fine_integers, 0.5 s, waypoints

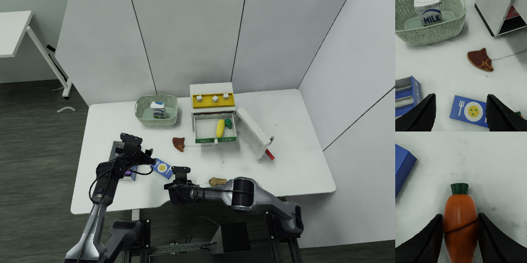R 195 99 15, 43 -4 -90, -10 -100 0, 33. L 277 231 232, 62 -26 -74, -38 -92 0, 48. Camera -99 32 1038, 48 -1 -88, -7 -100 -2
19531,9901,1544,30405,-1487,6989,3257,27739,23081,23196,27524,-5508,10612,4775

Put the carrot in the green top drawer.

19624,9821,2874,30413,-1461,7015,0,27760,23075,23188,27529,-5518,10605,4832
